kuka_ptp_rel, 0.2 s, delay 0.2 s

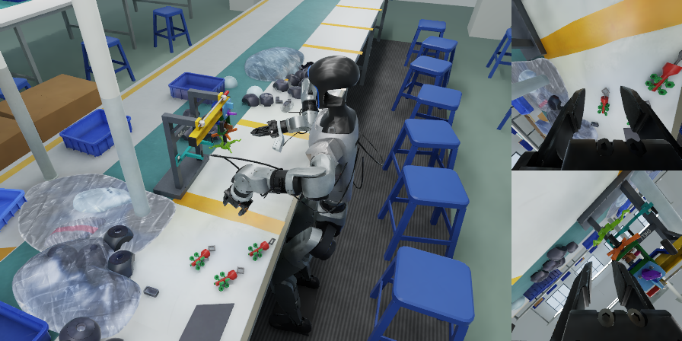R joints -67 -70 125 -45 -79 79 26, 293 -134 149, 93 24 -27, 2 71 70, 25. L joints -63 114 -70 -19 -13 -9 -50, 244 259 132, 34 -16 -93, -88 29 -37, 46. Camera -34 966 893, 22 -75 -63, -96 -28 0

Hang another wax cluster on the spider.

R: PTP_REL {A1 20.67, A2 3.15, A3 -22.61, A4 -0.33, A5 11.20, A6 -4.72, A7 -13.82}
R: GRIP(53.6)
L: PTP_REL {A1 2.33, A2 -5.02, A3 -2.11, A4 12.87, A5 9.96, A6 -9.75, A7 3.93}
L: GRIP(46.3)
